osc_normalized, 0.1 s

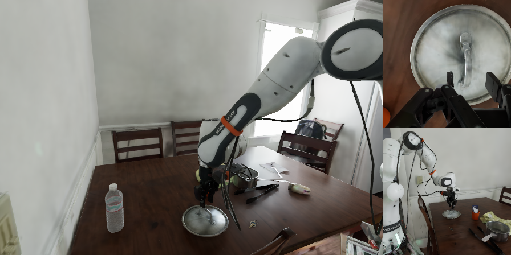R 543 -13 113, 0 1 -100, 11 99 1, 44. Camera 189 564 582, 59 -77 -23, -79 -61 3

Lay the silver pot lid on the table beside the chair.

[-0.001, 0.005, -0.034, -0.002, 0.004, 0.004, -0.05]
